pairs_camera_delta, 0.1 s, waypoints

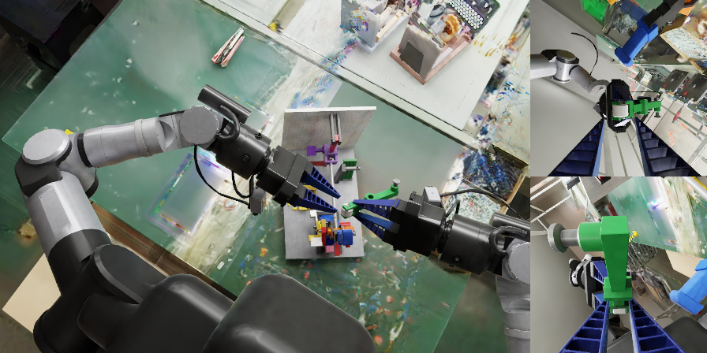R 174 59 801, -85 -35 39, -3 78 63, 25. L 127 48 791, 84 53 11, 27 -59 76, 40. Camera 1130, 0 -28 -96

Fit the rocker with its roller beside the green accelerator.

R: position x=-1 y=+0 z=+0 rotation rx=-0.3 ry=+0.1 rz=+0.5 grip=-25 | L: position x=-17 y=-15 z=-2 rotation rx=+0.3 ry=+0.1 rz=-0.6 grip=-4
